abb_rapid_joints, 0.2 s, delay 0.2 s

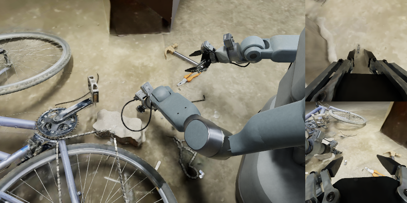R joints -91 67 22 116 21 -25 9, 429 -208 247, 83 12 -55, 14 -99 0, 101. L joints 25 -84 39 -41 -59 26 -19, 594 -6 21, 49 -15 -86, -35 -94 -3, 25. Camera 247 559 1052, 24 -51 -83, -90 -43 0
T_ROB_R: MoveAbsJ [-90.6,66.6,22.3,116.0,20.6,-25.4,8.7], vmax, fine, tool0;
T_ROB_R: g_MoveTo 101.4;
T_ROB_L: MoveAbsJ [25.4,-84.4,38.9,-41.4,-59.3,26.5,-19.0], vmax, fine, tool0;
T_ROB_L: g_MoveTo 25.3;

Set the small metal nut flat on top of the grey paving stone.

T_ROB_L: MoveAbsJ [25.6,-75.0,41.3,-61.3,-65.6,39.2,-23.9], vmax, fine, tool0;
T_ROB_L: g_MoveTo 25.9;
